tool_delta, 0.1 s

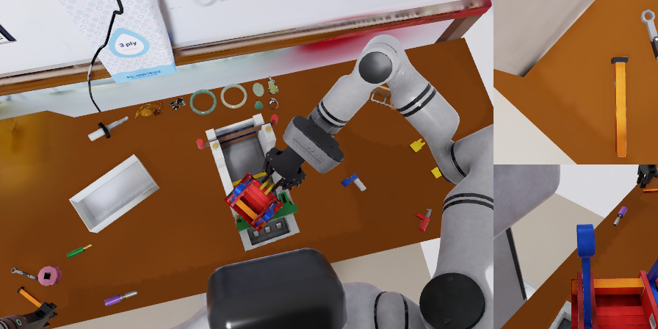R 52 771 166, -46 79 -41, -74 -8 67, 20. L -452 933 -120, -3 100 1, 57 1 82, 21. Camera 975, 0 97 25, 100 0 0

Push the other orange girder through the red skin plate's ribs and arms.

R500500500500500500480 L519499502500500500501
